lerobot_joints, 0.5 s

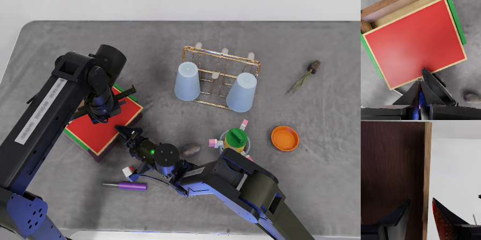R joints 57 136 69 69 3 -92, 342 192 102, 59 81 -1, 1 1 100, 29. L joints -21 101 103 -83 -11 -50, 341 208 197, 16 13 -98, 50 -87 -3, 0. Camera 1 -6 864, 44 3 -90, 2 -100 -3
{"right_j1.pos": 56.6, "right_j2.pos": 135.5, "right_j3.pos": 68.5, "right_j4.pos": 68.6, "right_j5.pos": 2.8, "right_j6.pos": -92.1, "right_grip.pos": 31, "left_j1.pos": -21.0, "left_j2.pos": 101.4, "left_j3.pos": 102.7, "left_j4.pos": -83.1, "left_j5.pos": -10.8, "left_j6.pos": -49.9, "left_grip.pos": 0}

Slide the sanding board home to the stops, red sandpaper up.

{"right_j1.pos": 57.6, "right_j2.pos": 126.2, "right_j3.pos": 50.5, "right_j4.pos": 77.7, "right_j5.pos": 4.0, "right_j6.pos": -92.2, "right_grip.pos": 32, "left_j1.pos": -20.6, "left_j2.pos": 100.2, "left_j3.pos": 100.4, "left_j4.pos": -80.9, "left_j5.pos": -7.3, "left_j6.pos": -31.6, "left_grip.pos": 0}
